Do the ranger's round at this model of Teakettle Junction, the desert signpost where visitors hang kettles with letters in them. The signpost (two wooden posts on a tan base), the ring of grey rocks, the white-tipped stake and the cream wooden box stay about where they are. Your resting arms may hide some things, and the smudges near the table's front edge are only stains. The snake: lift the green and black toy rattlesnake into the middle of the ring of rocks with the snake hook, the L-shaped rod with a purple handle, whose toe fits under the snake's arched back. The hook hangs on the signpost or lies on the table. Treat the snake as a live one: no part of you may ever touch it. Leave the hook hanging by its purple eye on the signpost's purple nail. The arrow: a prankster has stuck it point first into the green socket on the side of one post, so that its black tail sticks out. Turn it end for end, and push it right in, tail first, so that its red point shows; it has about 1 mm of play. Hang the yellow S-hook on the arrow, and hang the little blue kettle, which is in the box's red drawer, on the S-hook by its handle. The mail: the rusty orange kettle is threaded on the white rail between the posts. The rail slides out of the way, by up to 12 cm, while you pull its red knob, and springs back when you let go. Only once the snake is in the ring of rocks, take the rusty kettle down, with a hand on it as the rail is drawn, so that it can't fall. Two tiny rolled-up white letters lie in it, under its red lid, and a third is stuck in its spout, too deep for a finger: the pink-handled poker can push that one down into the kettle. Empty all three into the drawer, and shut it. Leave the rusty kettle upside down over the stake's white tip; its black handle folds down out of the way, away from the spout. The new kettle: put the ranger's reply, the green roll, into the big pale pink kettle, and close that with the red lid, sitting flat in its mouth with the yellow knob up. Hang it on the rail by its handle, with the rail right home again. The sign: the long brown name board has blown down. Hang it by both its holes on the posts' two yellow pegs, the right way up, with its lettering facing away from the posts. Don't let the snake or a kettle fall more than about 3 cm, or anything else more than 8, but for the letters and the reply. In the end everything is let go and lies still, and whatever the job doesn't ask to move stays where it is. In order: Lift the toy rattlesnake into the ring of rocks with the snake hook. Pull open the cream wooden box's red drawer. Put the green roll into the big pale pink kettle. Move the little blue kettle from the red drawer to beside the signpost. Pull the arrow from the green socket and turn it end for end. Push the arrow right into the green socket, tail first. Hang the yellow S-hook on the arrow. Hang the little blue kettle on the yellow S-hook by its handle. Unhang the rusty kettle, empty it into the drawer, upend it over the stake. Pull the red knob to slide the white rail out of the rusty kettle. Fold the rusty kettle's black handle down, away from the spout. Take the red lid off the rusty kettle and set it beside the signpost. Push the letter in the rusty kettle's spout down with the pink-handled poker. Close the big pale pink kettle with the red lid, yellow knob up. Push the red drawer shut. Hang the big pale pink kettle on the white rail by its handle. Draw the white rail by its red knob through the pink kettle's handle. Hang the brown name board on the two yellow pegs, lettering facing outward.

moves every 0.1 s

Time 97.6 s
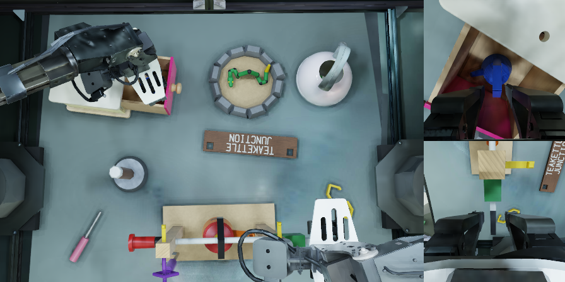C583 R544655225500600501499501400027 L472697307500600499537499407024

hold
L502498501501501500500
L503497502
L502499501
L500500500
hold
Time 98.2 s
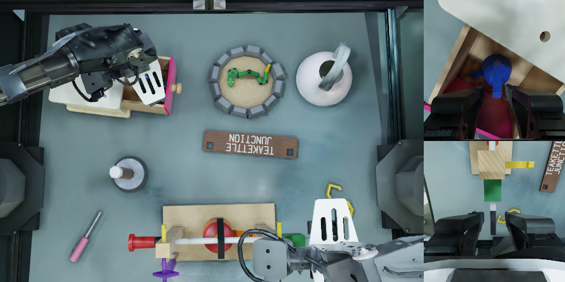C583 R544655225500600501499501400027 L471697307499600499537499407024

hold
L501498500
hold
L501497500
L501497500
L501497501
L500498501
L501498501
L501498500
L501497501
L501497501
L500498500
L501497501
L503492503
L506487506
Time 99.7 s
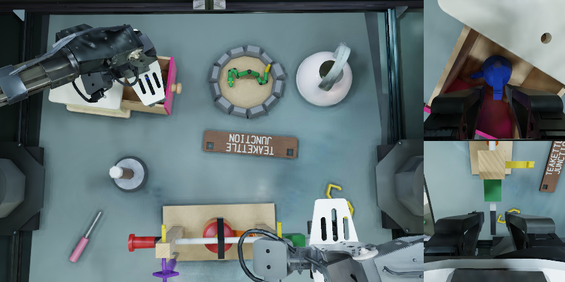C583 R544655225500600501499501400027 L471697306499600499536499407024

L505490505
L504494504
L503497503
L502497503
L502497503
L502498503
L502497503
L502497503
L502497503
L502497503
L502498503
L502497503
L503497502
L502497503
L502497503
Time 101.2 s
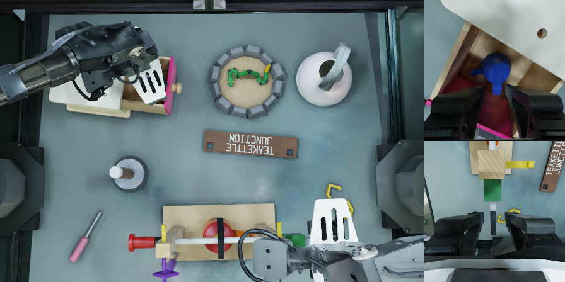C583 R544655225500600501499501400027 L472696307499600499536499407024

L502497502500499499476
L503497502501500499476
L502497503501500499488
L503497502501500499493
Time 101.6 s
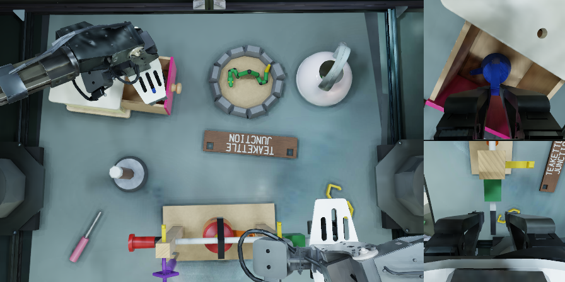C583 R544655225500600501499501400027 L472696307499600499536499407008

L502497503501499498493
L502497503500499499493
L501497502
L501497502
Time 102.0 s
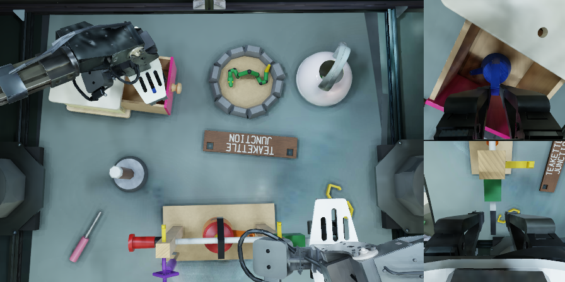C583 R544655225500600501499501400027 L472696307499600499537499407008

L502497502
L502497503
L502481503
L502464503
L503443503
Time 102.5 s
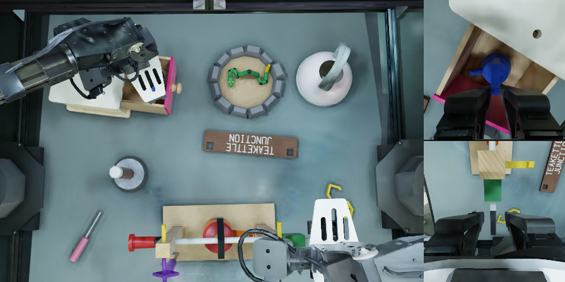C583 R544655225500600501499501400027 L472691307497600498537499407008

L504428504502500497493
L504439500501506498493
L504454497501512499493
L506471488500519499493
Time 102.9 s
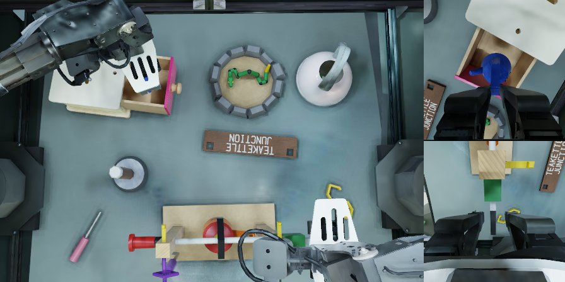C583 R544655225500600501499501400027 L472674306497600497529498404008

L508479480501522498493
L510484474501523498493
L511486471501523498493
L510490470501524498493
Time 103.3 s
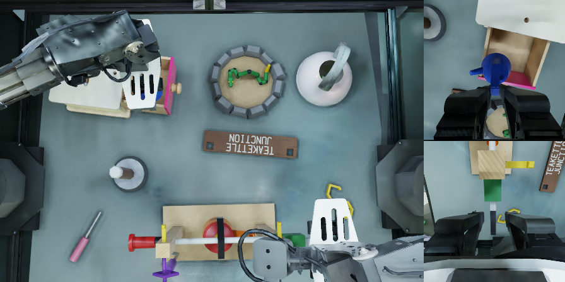C583 R544655225500600501499501400027 L475671298496600498505498400008

L509492469501524498493
L508494468501524498493
L508496468500523499493
L508499468500523499493
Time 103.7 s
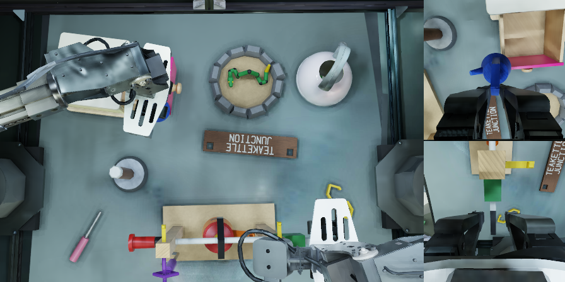C583 R544655225500600501499501400027 L479670286497600499473498404008

L507502468500523499493
L507508468500523499493
L507511469500524498493
L507515469501524499493
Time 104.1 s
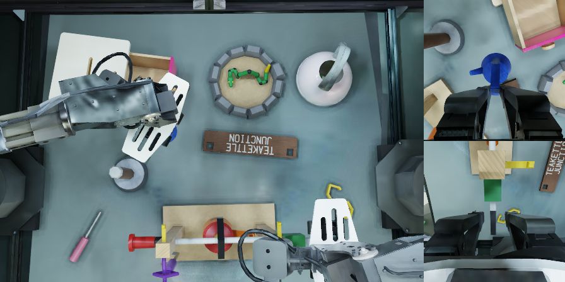C583 R544655225500600501499501400027 L481674274497600499447498415008

L506518469500523499493
L506521470500523499493
L506524470500523500493
L506526471500523500493
